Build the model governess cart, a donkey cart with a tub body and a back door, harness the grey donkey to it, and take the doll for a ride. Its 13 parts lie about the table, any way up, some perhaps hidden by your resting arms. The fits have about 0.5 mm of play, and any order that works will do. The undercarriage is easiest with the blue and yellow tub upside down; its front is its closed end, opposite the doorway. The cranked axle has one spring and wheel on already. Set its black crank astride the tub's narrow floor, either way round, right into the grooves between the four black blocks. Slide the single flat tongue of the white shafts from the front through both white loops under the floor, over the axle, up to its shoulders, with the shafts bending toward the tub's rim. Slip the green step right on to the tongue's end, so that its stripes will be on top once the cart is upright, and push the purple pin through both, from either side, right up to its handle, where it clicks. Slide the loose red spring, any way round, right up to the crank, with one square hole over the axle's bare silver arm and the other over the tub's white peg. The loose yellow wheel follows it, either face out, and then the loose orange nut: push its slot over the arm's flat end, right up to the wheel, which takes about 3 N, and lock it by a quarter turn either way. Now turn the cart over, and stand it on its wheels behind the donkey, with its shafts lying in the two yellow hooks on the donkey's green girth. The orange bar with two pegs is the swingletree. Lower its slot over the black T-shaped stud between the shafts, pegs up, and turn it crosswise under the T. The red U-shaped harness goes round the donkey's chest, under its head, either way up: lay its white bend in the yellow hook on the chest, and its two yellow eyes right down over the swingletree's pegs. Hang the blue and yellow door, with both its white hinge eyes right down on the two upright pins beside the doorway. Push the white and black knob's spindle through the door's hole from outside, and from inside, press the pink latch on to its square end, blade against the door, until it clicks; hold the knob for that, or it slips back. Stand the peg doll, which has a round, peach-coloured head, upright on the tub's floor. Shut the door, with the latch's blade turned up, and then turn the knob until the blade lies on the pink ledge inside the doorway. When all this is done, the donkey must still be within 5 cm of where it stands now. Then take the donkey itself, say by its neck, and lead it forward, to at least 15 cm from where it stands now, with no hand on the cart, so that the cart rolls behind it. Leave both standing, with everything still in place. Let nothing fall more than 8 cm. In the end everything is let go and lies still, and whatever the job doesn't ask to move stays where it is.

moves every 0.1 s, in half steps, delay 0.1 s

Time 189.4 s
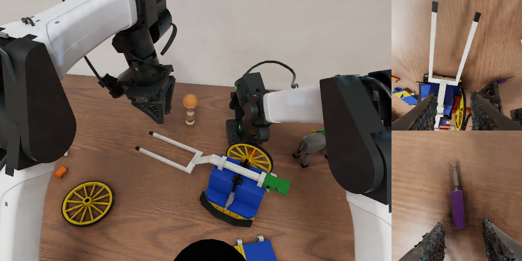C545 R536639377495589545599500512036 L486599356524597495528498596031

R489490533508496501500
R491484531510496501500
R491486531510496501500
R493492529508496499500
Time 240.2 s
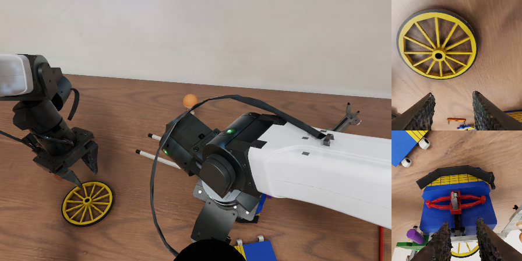C545 R520612315520589542410499544024 L445621330526596490553494584036

L466520485495502511500
L466520485495502509500
L466520485495502509500
L471520487495500509500
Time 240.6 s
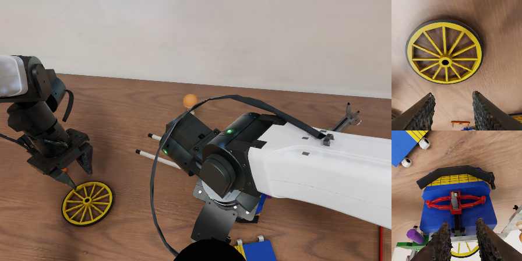C545 R520612315520589542410499544024 L442621329525596490554495584036

L479518488495500509500
L483518490495500509500
L485516489495498507500
L485516489495498507500
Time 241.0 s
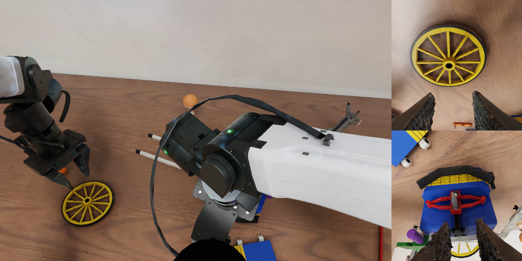C545 R520612315520589542410499544024 L441622329524596490555495583036

L485516489495498507500
L487514493497498506500
L491510495
L496506496
